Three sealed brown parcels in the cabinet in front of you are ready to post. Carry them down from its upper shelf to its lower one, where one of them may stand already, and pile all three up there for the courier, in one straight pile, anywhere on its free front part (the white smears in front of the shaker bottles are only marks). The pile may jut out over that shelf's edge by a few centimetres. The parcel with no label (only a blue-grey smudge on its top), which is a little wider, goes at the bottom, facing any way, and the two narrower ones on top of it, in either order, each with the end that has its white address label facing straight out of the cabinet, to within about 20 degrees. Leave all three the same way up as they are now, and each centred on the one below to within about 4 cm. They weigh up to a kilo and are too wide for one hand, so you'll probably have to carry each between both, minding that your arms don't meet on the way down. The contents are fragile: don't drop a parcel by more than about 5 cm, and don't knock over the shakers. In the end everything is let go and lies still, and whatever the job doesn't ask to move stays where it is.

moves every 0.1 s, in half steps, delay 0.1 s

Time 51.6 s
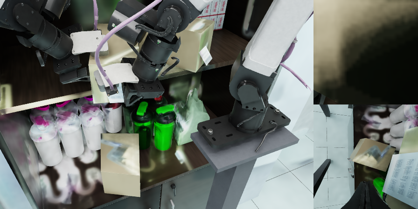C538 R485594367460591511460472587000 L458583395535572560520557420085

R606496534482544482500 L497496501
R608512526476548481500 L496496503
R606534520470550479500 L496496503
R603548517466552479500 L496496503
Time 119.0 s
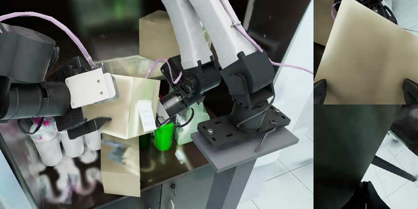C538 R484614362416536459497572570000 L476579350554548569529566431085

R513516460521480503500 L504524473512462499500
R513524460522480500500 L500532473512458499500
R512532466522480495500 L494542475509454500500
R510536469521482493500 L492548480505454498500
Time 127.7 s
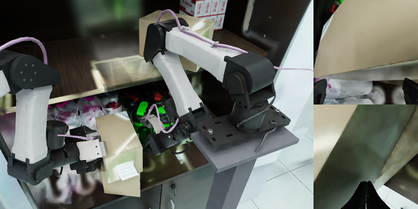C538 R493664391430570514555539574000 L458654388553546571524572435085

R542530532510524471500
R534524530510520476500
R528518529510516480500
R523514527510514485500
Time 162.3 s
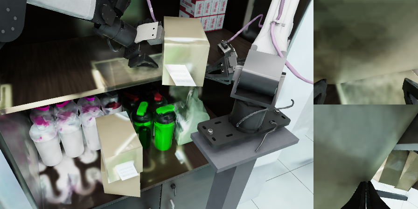C538 R536601410405529510529580552000 L505588422576559528488554417085

R510518538507520504500 L466468515506486514500
R508514535506518505500 L473466514507488512500
R505512531506516505500 L479460512506490510500
R502510528505516507500 L486456511508492511500
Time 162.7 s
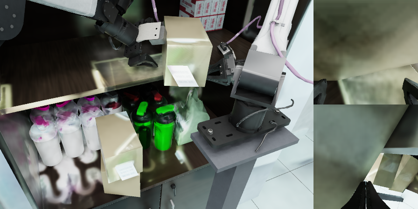C538 R536603412406530512532579552000 L505588422572562530488555417085

R501508525505514507500 L486454511509492509500
R501506525505514507500 L484454514508492506500
R502502523505514509500 L480460515507492504500
R503500521502514510500 L477460515505492503500
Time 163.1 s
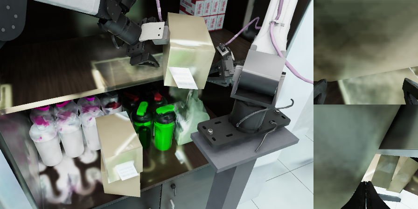C538 R536605413406531513534578553000 L506587421570564531487555418085

R504496520502514510500 L474460516506492501500
R506494521501514512500 L474460516506492501500
R506494519502512510500 L480460515506494501500
R507494517503510508500 L481466511
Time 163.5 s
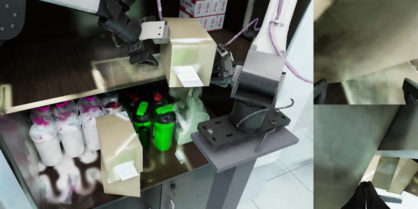C538 R535605413406529515533579551000 L505584423568564535488557419085

R508494515505508504500 L483482507
R508494515505506503500 L486500502
R507494512506504501500 L489512499
R506496510 L489514499
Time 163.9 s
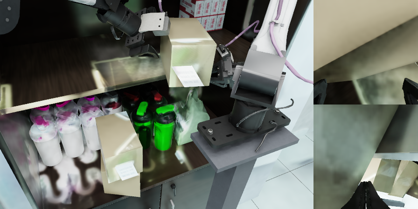C538 R535605415405527517532580551000 L505581423569563536488558420085

R505498504 L492508503
L493508501
L498506499
L501506498
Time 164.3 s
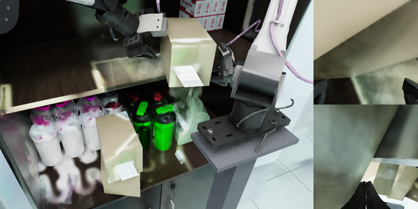C538 R536604415405526519532579551000 L503581423568564536489558419085

L504506497
L504504497
L504504497
L504504497
L504504497
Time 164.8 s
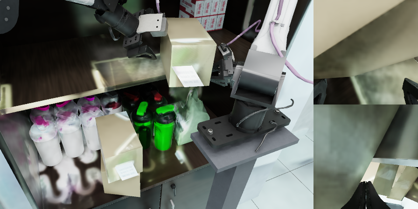C538 R536604415405526519532579552000 L503581423568564536489558419085

L503504499
L503504499
L503504499
L503504499
R497504501496500498500 L493500510500490500500
R496506505 L485496517501480503500
R496508505495500496500 L484496519501480503500
R495508506495500496500 L479490521503472504500
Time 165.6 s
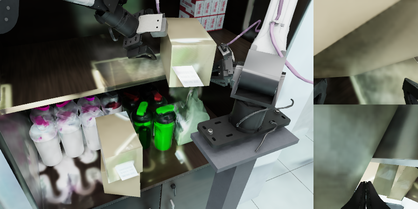C538 R536605416406527519533579551000 L503583424566565537491557418085

R493510505495500496500 L477480524505468504500
R489508504496498494500 L477476524505466503500
R490506502496498494500 L481460524508472502500
R489506504496498494500 L484450523510468498500
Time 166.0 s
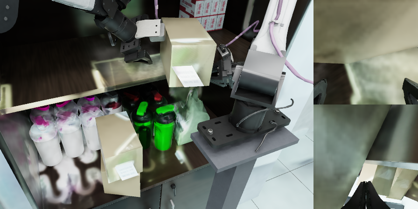C538 R535606417406528519534580549000 L499587425559568543498555416085

R489506508496498494500 L485448522512464499500
R490506506496498494500 L489452519510468498500
R490506506497498492500 L489456517510468498500
R491506505497498492500 L488462516509468500500
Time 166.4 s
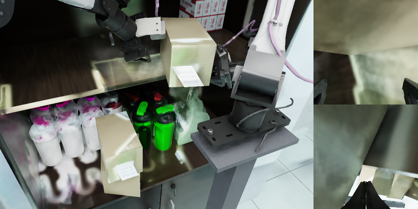C538 R534607418406529518535581548000 L497585426552569550507556417085

R492504503499498493500 L489464514509474500500
R495504502499498493500 L493460514510482498500
R496504498500498496500 L496456513511486496500
R498502499500496496500 L496456513509490495500
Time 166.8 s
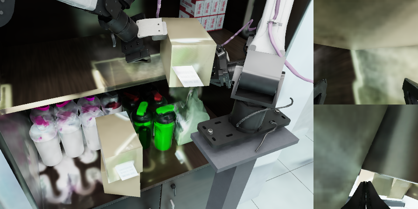C538 R533607418406530519535581547000 L496586427547570554511556418085

R498502499500496496500 L497456512509490495500
L498456513509492495500
L499460511509494495500
L501472507506496496500
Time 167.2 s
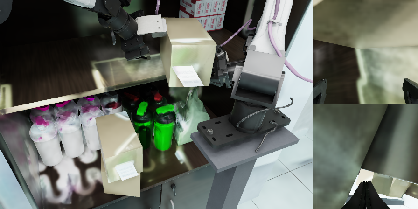C538 R533607418407531517536581547000 L496581428547567557515558420085

L501492503
L499508497
L500514496
L499510497
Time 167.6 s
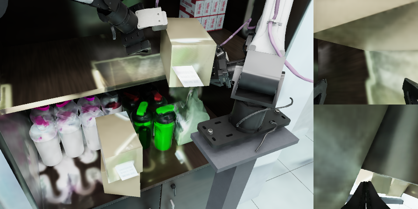C538 R533607418407532517536580547000 L496580428547566559516559421085

L500504500
L500504500
L500504500
L500504500
L500504500
L500504500
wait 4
R497494501502502501500 L520514487497504501500
R495488502503502504500 L538524476496508503500
R494482504503504504500 L553528464496512505500
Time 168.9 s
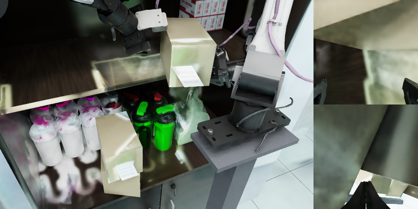C538 R533607418407532517536580548000 L497580427547566559515559421085

R494480504502504505500 L560532458494512504500
R494478504503506508500 L549542459493510505500
R493476505502506510500 L534548467491508505500
R490474506503506512500 L527544473492506503500
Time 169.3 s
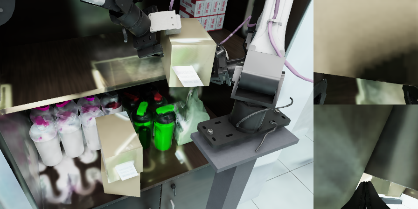C538 R533606419407533518537580548000 L507579421551566555510559420085

R490470506502506514500 L528542474491508500500
R488460503499508520500 L541536471491510496500
R486448502497510525500 L561532461491516491500
R494438499495514529500 L574508458495504491500
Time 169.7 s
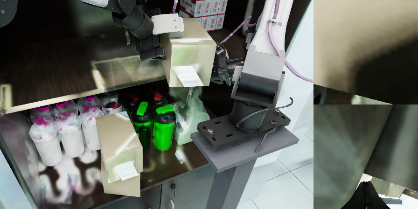C538 R533606419407533518537580548000 L507580420551567554509558419085

R503426495494516530500 L587486453499492488500
R498430481496514531500 L590462439510480485500
R485438471499512530500 L586440428519474480500
R459444451497504530500 L565440412519482478500
